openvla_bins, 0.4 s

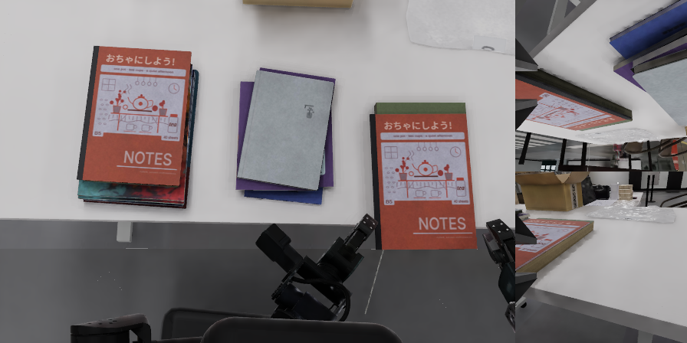R 418 110 1105, -23 -74 63, 12 63 77, 29. L 187 100 1108, 57 -56 61, 31 -54 -78, 28. Camera 1152, 0 -22 -98

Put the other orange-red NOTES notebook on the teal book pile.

129 135 134 165 112 119 67 89 140 124 149 140 112 68
